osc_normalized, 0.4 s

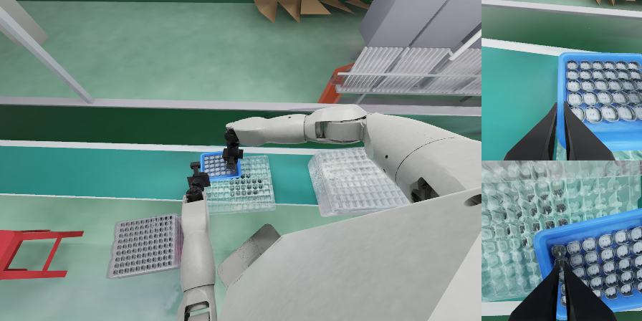R 512 -191 72, -25 23 -94, 67 74 0, 8. L 585 -32 62, 65 -40 -64, -52 -86 1, 11. Base. Head -38 63. Camera 185 10 900, 35 -27 -90, -62 -78 -1

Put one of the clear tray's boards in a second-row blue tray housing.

[0.002, -0.010, -0.029, 0.003, 0.000, 0.003, 1.00, 0.000, 0.000, 0.000, 0.000, 0.000, 0.000, 0.92, 0.000, 0.000, 0.000, 0.000, 0.000]
